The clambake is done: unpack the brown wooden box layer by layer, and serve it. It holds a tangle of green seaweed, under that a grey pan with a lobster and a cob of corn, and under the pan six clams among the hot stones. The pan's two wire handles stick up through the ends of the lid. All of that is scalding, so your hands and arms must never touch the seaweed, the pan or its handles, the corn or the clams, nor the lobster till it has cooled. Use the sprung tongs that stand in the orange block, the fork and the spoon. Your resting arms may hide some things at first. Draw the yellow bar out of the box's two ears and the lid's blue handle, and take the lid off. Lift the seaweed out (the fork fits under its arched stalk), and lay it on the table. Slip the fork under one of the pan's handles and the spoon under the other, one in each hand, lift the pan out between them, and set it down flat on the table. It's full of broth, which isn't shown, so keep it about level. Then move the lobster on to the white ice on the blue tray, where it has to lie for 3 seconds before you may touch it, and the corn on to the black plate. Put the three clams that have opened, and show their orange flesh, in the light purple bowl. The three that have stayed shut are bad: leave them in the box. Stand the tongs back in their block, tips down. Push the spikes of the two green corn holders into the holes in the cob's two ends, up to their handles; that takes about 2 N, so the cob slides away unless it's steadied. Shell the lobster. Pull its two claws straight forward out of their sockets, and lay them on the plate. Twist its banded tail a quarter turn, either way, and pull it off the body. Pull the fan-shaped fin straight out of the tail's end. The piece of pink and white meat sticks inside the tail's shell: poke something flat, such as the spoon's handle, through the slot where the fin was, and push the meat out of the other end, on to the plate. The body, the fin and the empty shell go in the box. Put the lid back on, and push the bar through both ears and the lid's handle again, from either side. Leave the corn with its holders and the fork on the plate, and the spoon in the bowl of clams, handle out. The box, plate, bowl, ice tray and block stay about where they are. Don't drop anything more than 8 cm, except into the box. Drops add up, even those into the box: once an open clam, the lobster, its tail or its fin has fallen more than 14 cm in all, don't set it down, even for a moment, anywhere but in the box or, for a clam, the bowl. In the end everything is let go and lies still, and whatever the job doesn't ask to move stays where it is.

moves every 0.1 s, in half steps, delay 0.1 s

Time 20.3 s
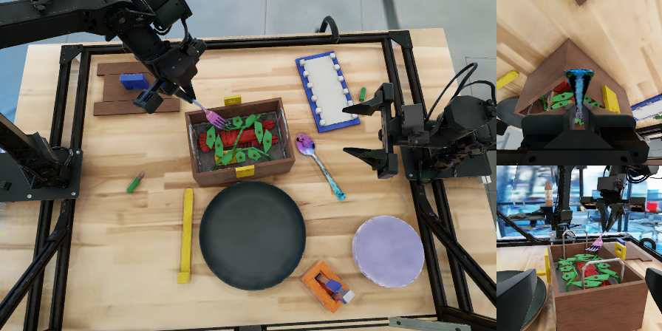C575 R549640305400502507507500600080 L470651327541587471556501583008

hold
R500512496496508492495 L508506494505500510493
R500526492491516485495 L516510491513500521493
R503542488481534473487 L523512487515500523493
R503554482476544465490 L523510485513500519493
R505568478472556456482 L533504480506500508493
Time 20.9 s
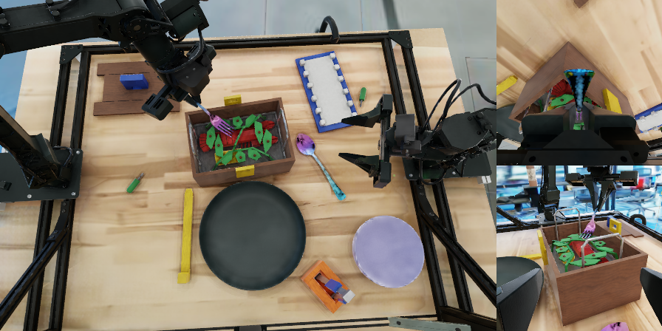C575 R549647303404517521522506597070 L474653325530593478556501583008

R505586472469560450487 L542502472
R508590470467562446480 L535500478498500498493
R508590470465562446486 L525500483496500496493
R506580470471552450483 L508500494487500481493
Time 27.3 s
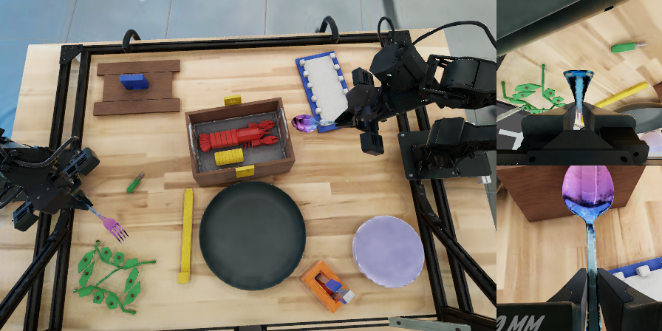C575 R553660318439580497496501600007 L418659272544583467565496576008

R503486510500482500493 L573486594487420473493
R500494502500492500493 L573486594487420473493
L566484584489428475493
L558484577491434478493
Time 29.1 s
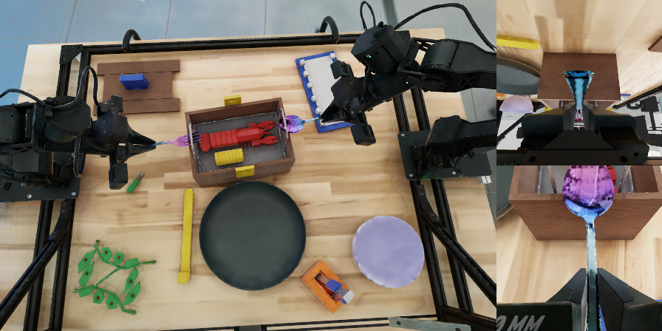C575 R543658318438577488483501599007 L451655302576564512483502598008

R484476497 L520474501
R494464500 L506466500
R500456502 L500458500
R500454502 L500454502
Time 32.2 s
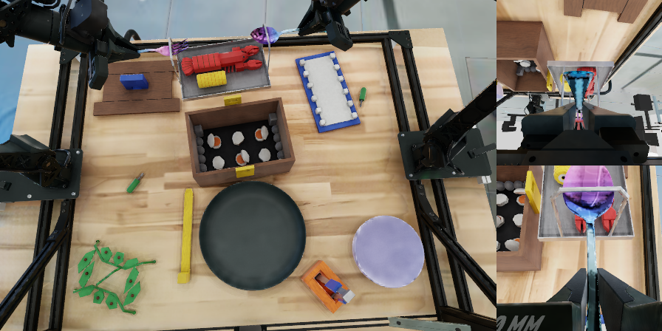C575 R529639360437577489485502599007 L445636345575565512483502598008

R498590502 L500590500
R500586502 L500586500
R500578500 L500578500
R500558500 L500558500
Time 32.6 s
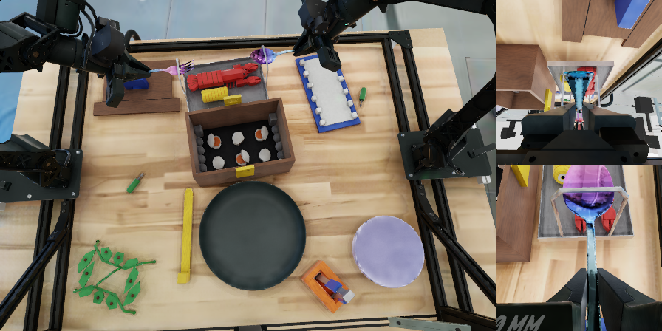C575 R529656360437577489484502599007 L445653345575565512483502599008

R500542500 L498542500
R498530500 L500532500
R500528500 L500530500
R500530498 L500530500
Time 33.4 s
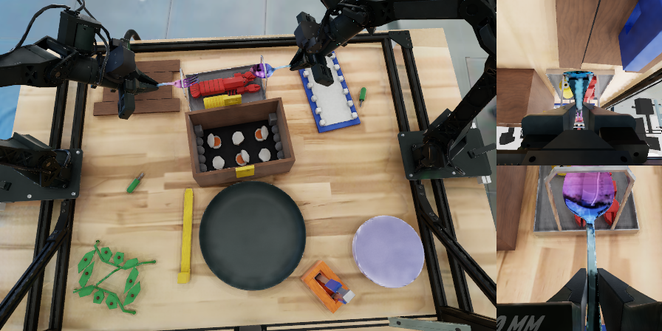C575 R529669360437577489484501599007 L445666345575564512483501599008

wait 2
R526500503 L476502495
R550500509 L452502492
R566502509 L437502489
R568502508 L433500486
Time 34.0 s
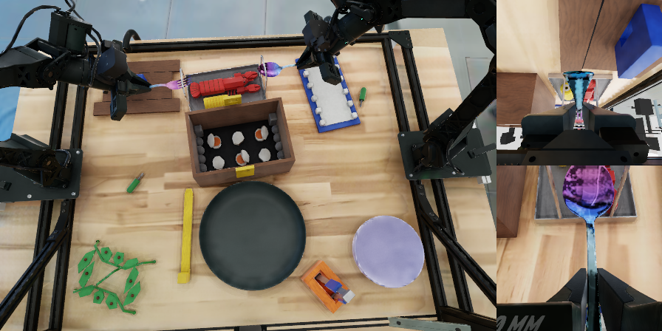C575 R536669361437577489485502599007 L439666344575565512483502599008

R555506475500508500493 L463490480500486500493
R543512444500516500493 L497480474500474500493
R531518409498524500493 L538468458496456498493
R528520393498530500493 L561460451496442498493
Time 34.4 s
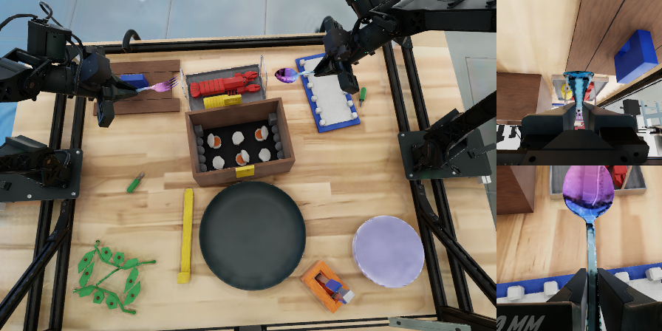C575 R546670354436577493491501600007 L435663339574565521472501596008

R524524377498532500493 L566468431496434498493
R516512427500520500493 L537482448498452498493
R514512427500520500493 L531486440500448498493
R508506452500514500493 L524488455500464498493
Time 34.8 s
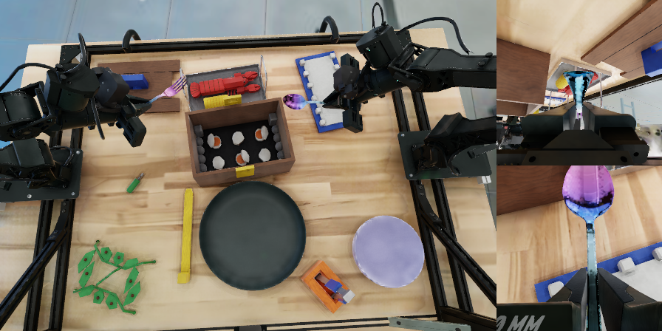C575 R550674335436577505509501600007 L445658328561565545439502579008

R514518427498520500493 L522498425500448498493
R515516407500526502493 L519512401498434500493
R520528389498532500493 L508532382502420500493
R519528397498532500493 L490556393500416498493
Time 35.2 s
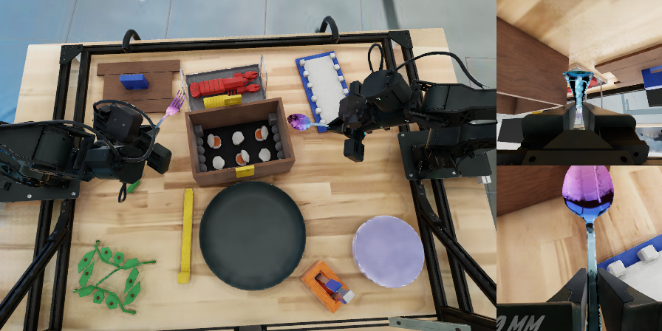C575 R553677318438577515524501597007 L450659311538565566413502549008

R515530413500524500493 L475576411502422500493
R512536429500520500493 L466584426502430500493
R506538462500510500493 L471584446500446502493
R503536486 L476578459500460502493
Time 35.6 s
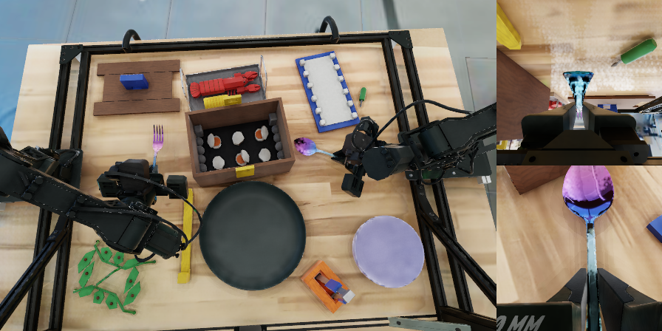C575 R555683303441577525539500592007 L445674293501564576400502499008

R502522500500500500523 L487562479500478500493
R502506500500500500523 L496546492500492500493
R502500502502502500518 L500522498500500500521
L498508502500500500521
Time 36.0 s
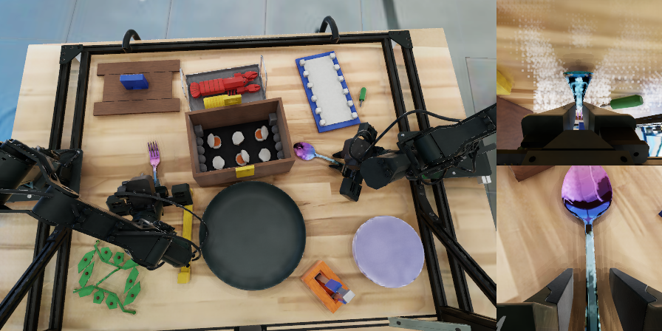C575 R556686302441577525539500592027 L443685289490565576401502485009

L498502500500500500516
hold
hold
hold
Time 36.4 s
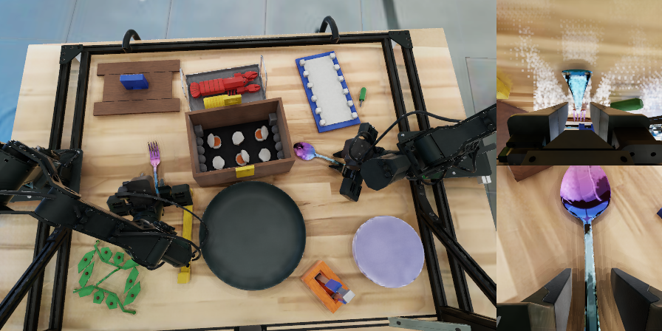C575 R556686302441576526539499592028 L443686289490565576401502485027

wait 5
R506484498 L502482494
R510464497 L501464486
R509456476498492500500 L491462484494514502500
R504460458498482500500 L479468485488526503500
R498460432500470500506 L459476488478552507500
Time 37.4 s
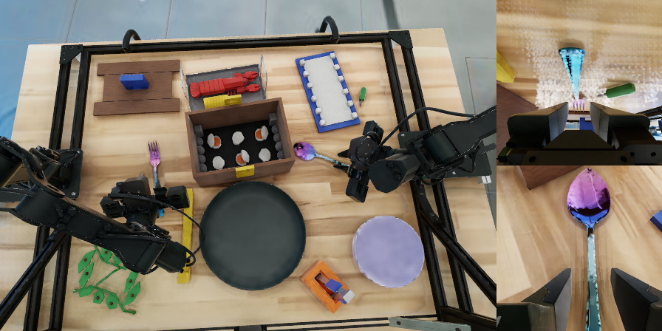C575 R557680299440576524536499593028 L442680287494566574400502490027

R492458413500462502506 L447480487470570508500
R487454399500458502508 L440486489469574510500
R487456397500456502505 L447490487470568508500
R488458391500452500508 L456494494476550505500
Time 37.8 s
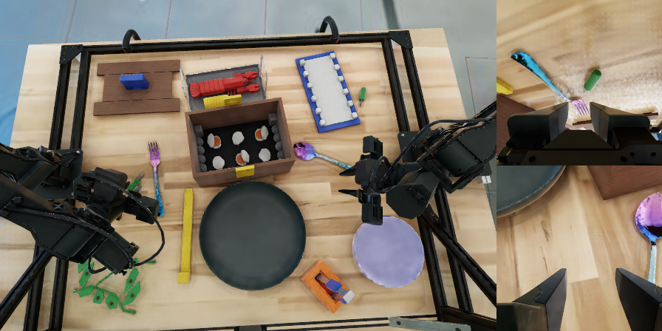C575 R555672282435576507511500599037 L432676284520580556406499535027

R488458389500450500506 L470496494482538503500
R486456385498450502508 L486498497490520501500
R486456385500450502505 L496500498496506500500
R488460389500452502507
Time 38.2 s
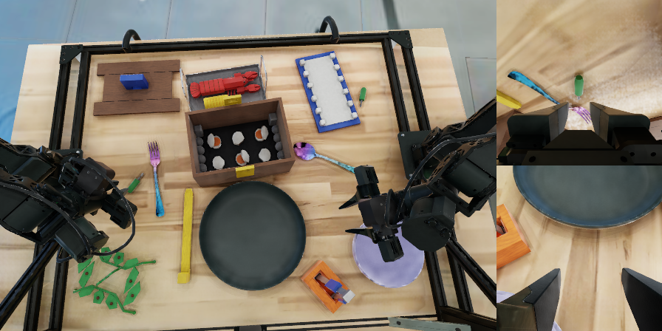C575 R552663260436576484477500597046 L426675284529586542417501555027

R487462397500454502505
R489464403500456502507
R489464405500456502505
R492474427500466500505
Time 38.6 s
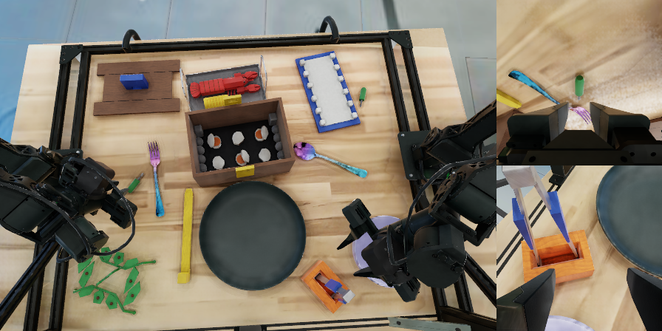C575 R549655237445575463444500583055 L426675283529586541416502555027

R495484450500478500500
R497492478500490500500
R498496494
hold
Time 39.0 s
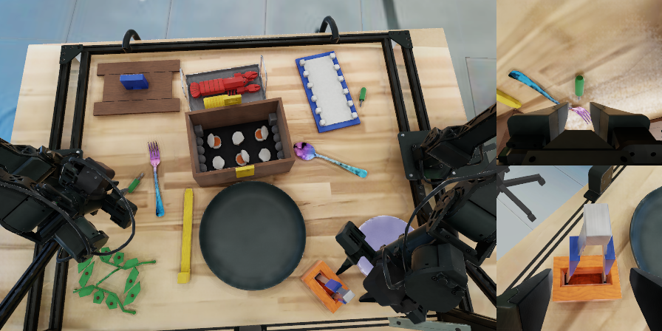C575 R549653230449575457436501577057 L426675283529586542416502555027

hold
hold
R486522491500498502500
R475544483502494502500
R471552478
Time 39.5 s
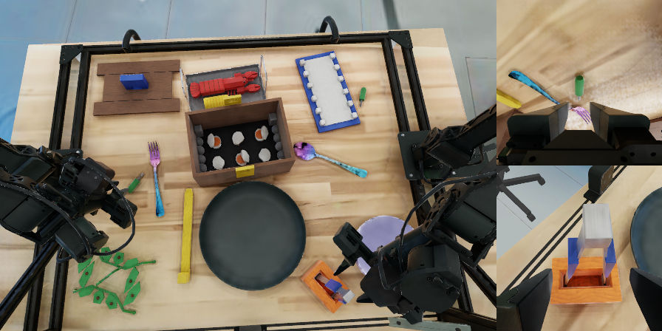C575 R547656230449575457435500576057 L426675283529586542416502555027

R475548479
R485528487500500500477
R496510496500500500477
R500500502500500500485
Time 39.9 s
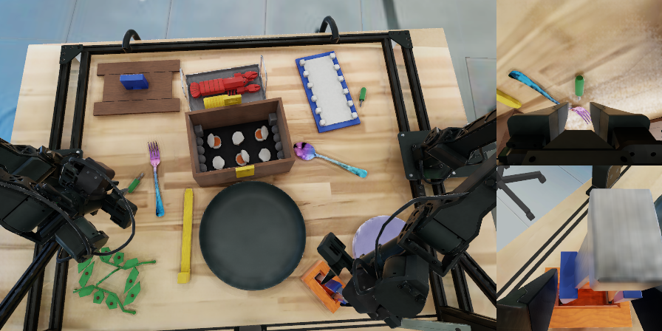C575 R543663226450575457434499575043 L426675283529586542416502555027

hold
hold
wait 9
R502474498
R502450500
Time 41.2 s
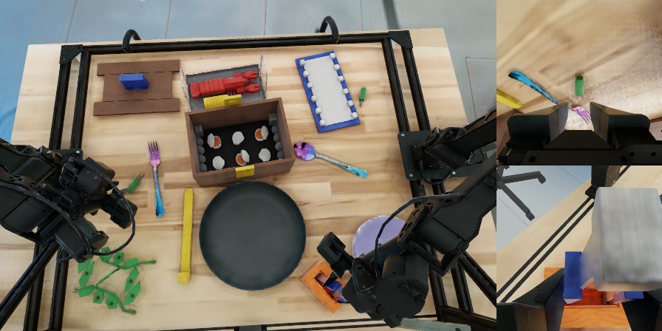C575 R543663226450575457434499575036 L426675283529586542416502555027

R498436504
R495438510
R480436541500506500500
R467430566500510500500
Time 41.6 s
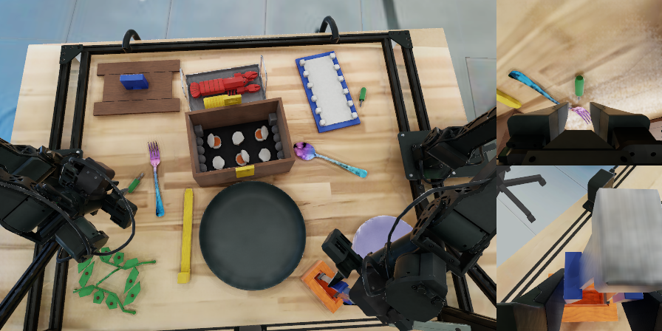C575 R542651228450575457435499576036 L426675283529586542416502555027

R455426588500512500500
R455424596500510500500
R450430608500512502500
R448432609500512502500
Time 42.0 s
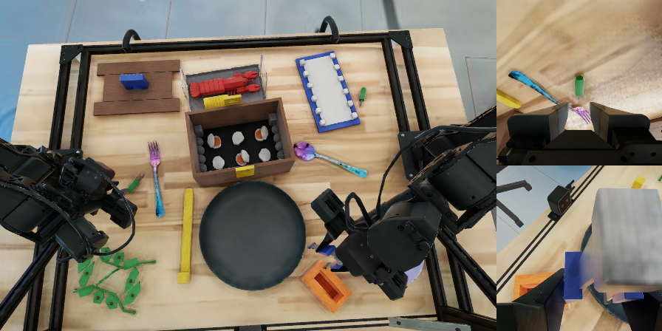C575 R533637246447576461441500581036 L426675283529586542416502555027

R444446615500512502500
R442454619500512502500
R442466623500514500500
R442470623500514500500
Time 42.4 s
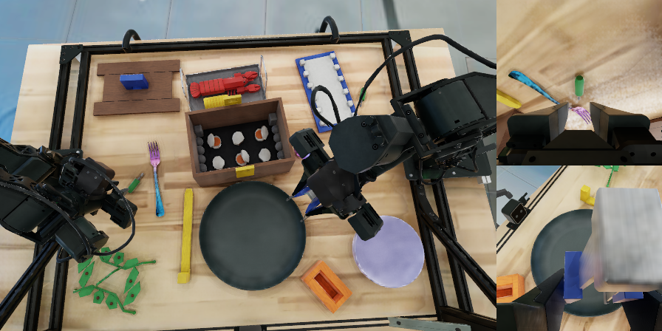C575 R521626272443575467450500586036 L426675283529586542416502555027

R440480623500512500500
R439484625500512502500
R439490625500514502500
R439492625500514502500
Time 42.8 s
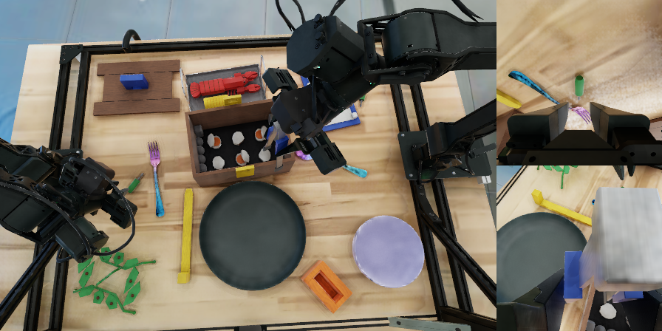C575 R510623294440575471457500590036 L426675283529586542416502555027

R439498625500512500500
R439500627500512500500
R441506627500514500500
R441510625500514500500
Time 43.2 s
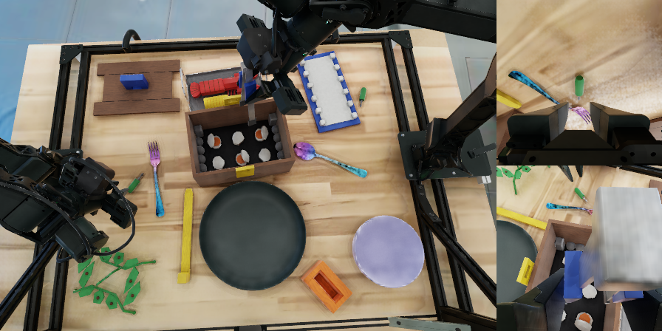C575 R498624319438575477465501594036 L426675283529586542416502555027

R442518623500514502500
R442528621500514502500
R451548604500514500500
R457564586500512500500
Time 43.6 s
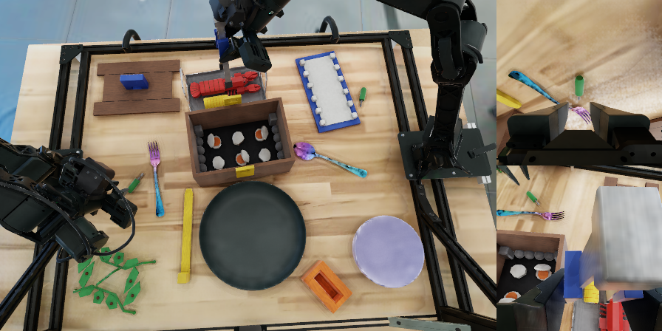C575 R485630346436575483477501597036 L426675283529586542416502555027

R469590558500510500500
R478606541502510500500
R487590523500508500500
R493566510
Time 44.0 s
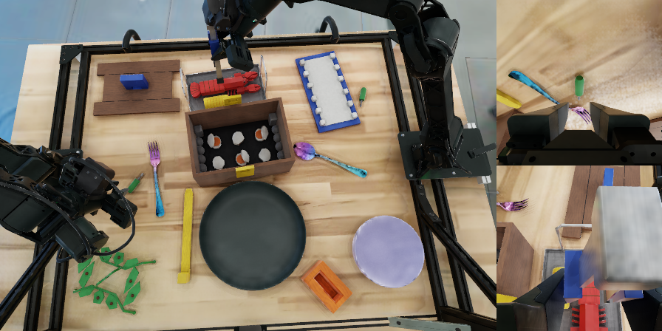C575 R481647355435575487482501598036 L426675283529586542416502555027

R498528504
R498508502
hold
R498496500
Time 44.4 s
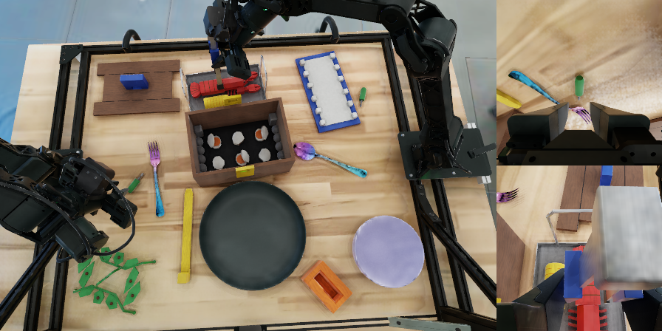C575 R480653355435575488483501599036 L426675283529586542416502555027

hold
R498496500
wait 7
R502524502
R502550500
R500560502
R498556500
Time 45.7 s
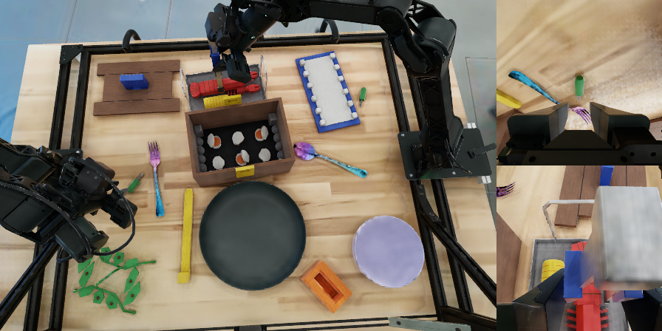C575 R481659355435575488483501599036 L426675283529586542416502555027

R500532500500500500484
R500510500500500500484
R500500500500500500490
R500498500500500500490
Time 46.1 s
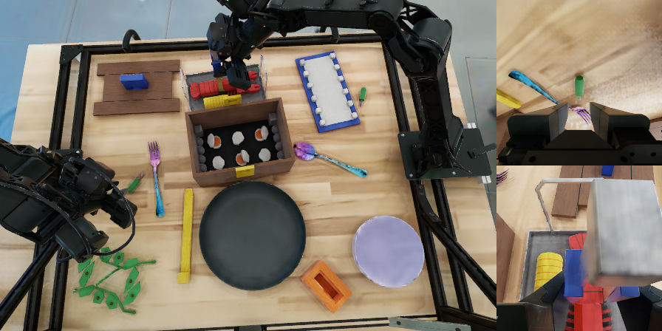C575 R481665355435575488483501599030 L426675283529586542416502555027

R500500500500500500490
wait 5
R500478500
R500454500
R500420500
R502398500
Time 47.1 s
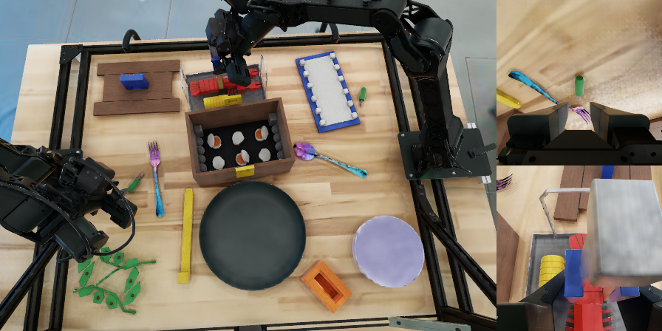C575 R481657355436575487483502599030 L426675283529586542416502555027

R502392498
R502396498
R514418501500508500490
R528436501500516500490
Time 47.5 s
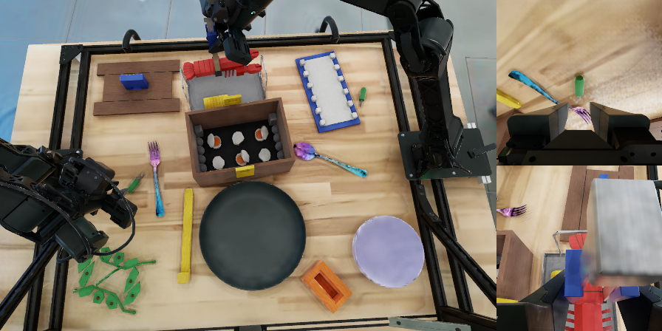C575 R481639355435575488484502599030 L426675283529586542416502555027

R562456505500534500490
R588462505500546502490
R614474506498560502490
R628482507500568502490
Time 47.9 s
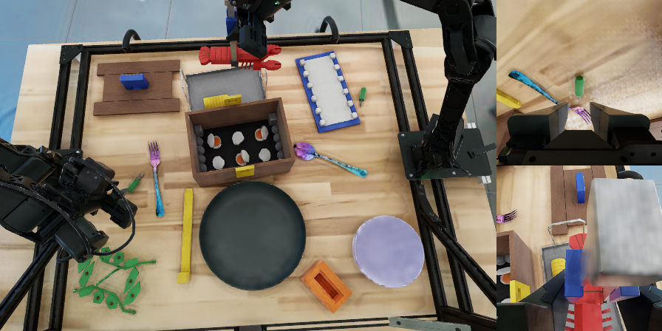C575 R495630356434575505509501600030 L426675283529586542416502555027

R634504509500574500490
R632522509500576500490
R626544507500576500490
R622556506500576502490
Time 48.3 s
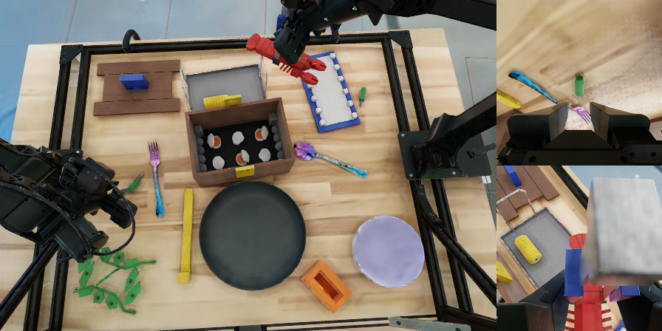C575 R524633357449576541561500579030 L426675283529586542416502555027

R612566504500570502490
R604570503500566502490
R592572505500558500490
R582570504500552500490
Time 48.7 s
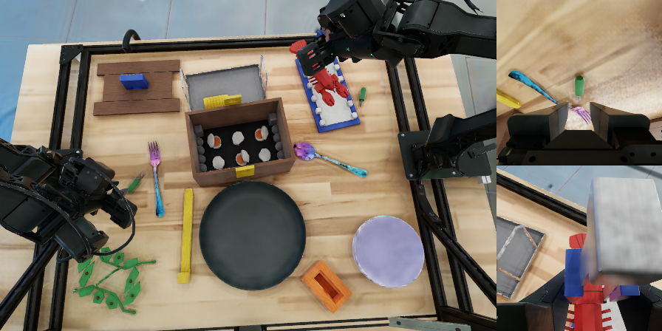C575 R544645358469575558588499547030 L426675283529586542416502555027

R562566501500540502490
R544562500500530502490
R520550501500516502490
R506540502
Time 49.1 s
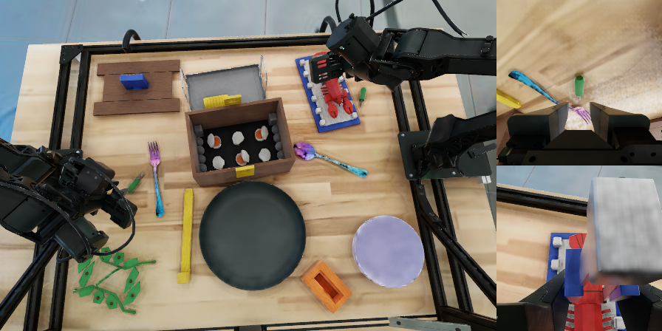C575 R555658358485575565597499523030 L426675283529586542416502555027

R498520502502500500514
R500506500
hold
R500500500500500500492
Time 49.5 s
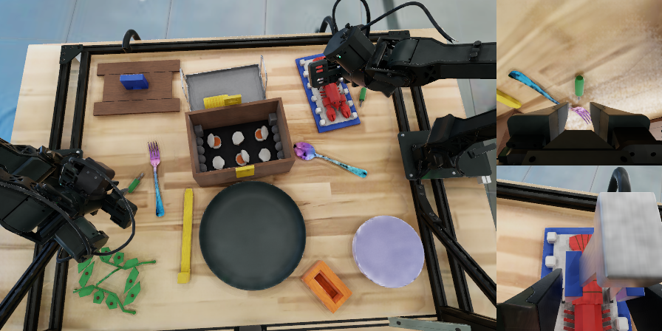C575 R556662358486574565598499522042 L426675283529586542416502555027

R500498502500500500491
R500498502500500500494
hold
hold
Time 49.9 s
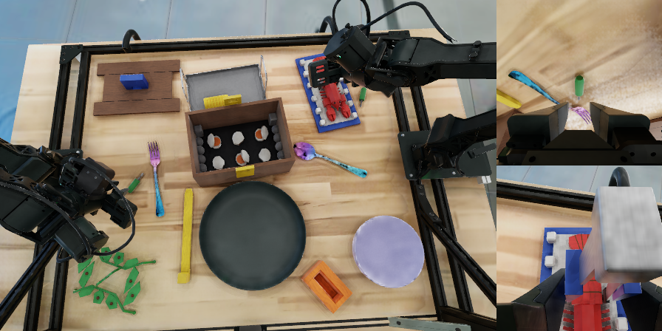C575 R556662358486575565597499522036 L426675283529586542416502555027

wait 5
R498476500
R500456498
R492440498500496502500
R486440497500492502500
R458432492500474500500
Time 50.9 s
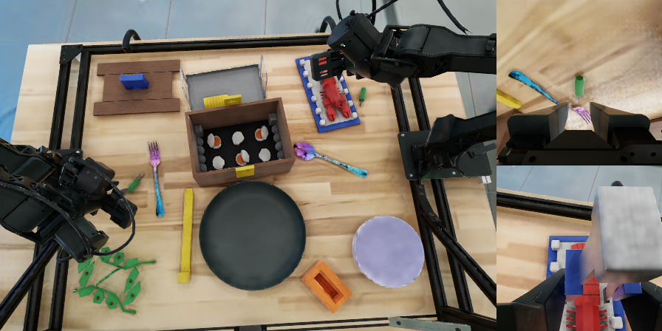C575 R555653358485575565597499524036 L426675283529586542416502555027

R437428487500460498500
R411428483498446498500
R395434481498438498500
R381452478498434498500
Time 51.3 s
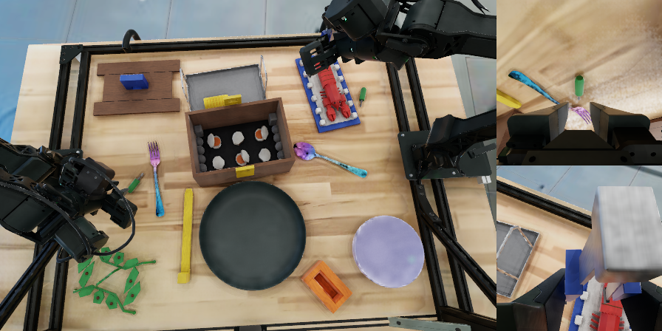C575 R541640356467576557586499551036 L426675283529586542416502555027

R375470475498434496500
R371486473500436496500
R371492475500438498500
R373506473500436496500
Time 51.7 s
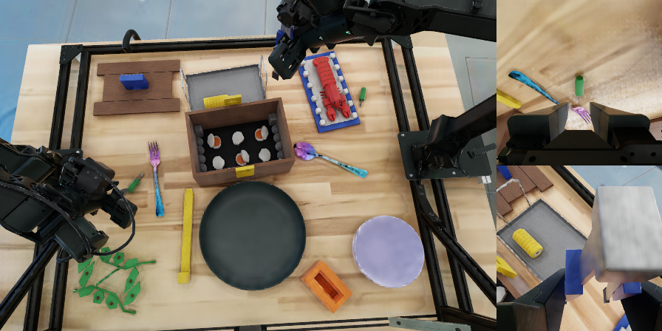C575 R515634351448578535555499584036 L426675283529586542416502555027

R373512473500436496500
R377528474500436496500
R381540474500436498500
R401556479502444498500
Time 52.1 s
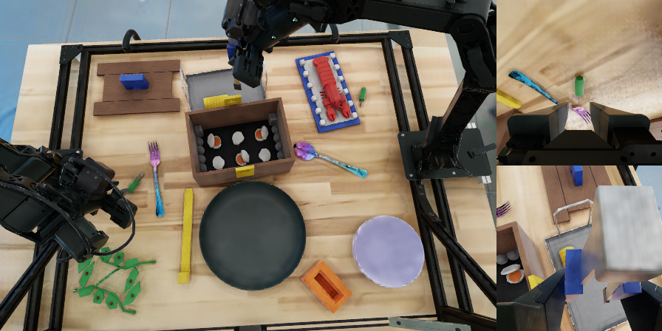C575 R490639346440579509514499599036 L426675283529586542416502555027

R417562482502452498500
R448556489500470498500
R474546495500486498500
R492526500
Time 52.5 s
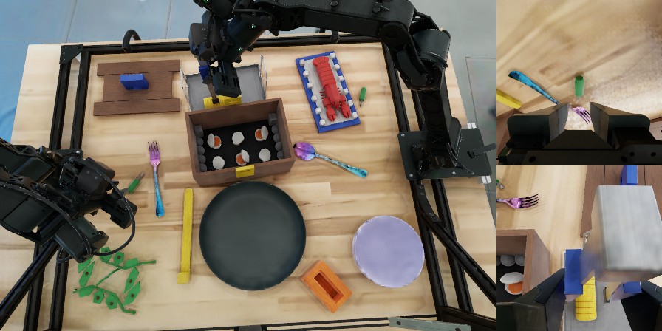C575 R476650343441580491485500599036 L426675283529586542416502555027

R498510502
hold
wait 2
R498512500502500496500
R496526498503500490500
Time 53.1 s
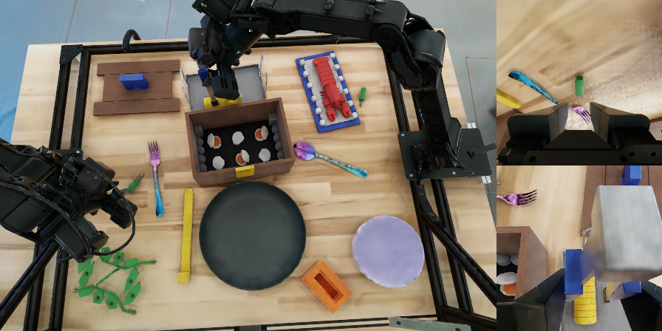C575 R476653343442581491485500599036 L426675283529586542416502555027

R498540498502500492500
R500548500
R498546500
R498538500
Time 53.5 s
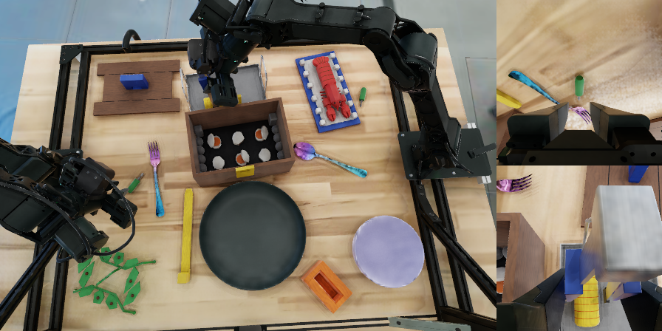C575 R475661342445583492484499599036 L426675283529586542416502555027

R500522500500500500484
R500508502500502500484
R500504498500500500490
R500500498500500500492
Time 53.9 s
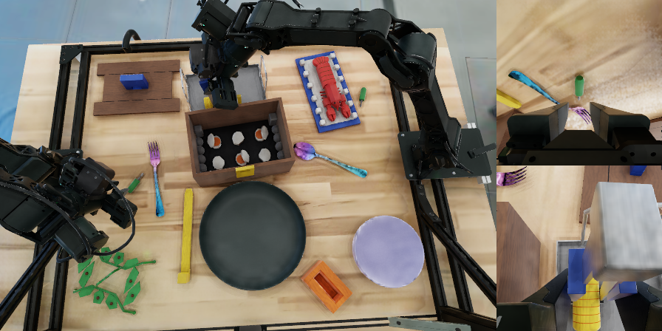C575 R475664343444583493485498599028 L426675283529586542416502555027

R502502500500500500492
R500502500498500500492
hold
hold
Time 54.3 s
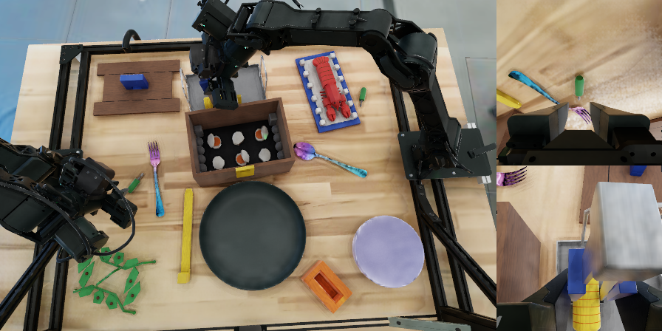C575 R475664343444583493485499599028 L426675283529586542416502555027

hold
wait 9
R500476500
R502452498
R514410503500502506490
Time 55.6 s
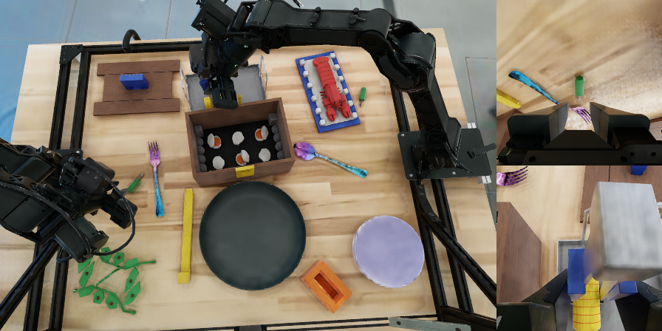C575 R476662343445583492485499599028 L426675283529586542416502555027

R526380505499502512490
R538364506497502518490
R544362504497502520490
R541386480497504516490
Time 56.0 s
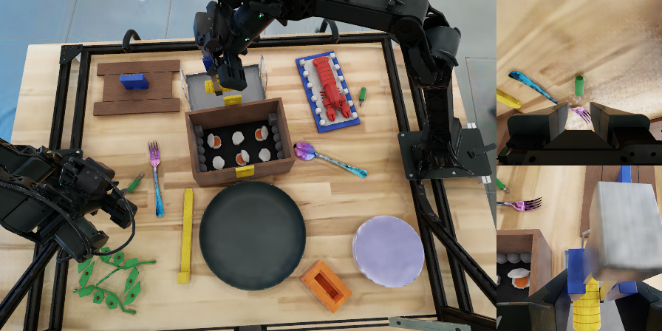C575 R481640343439579491486500599028 L426675283529586542416502555027

R536404462497504512490
R528438425498502504490
R523462403
R518480379500504496490
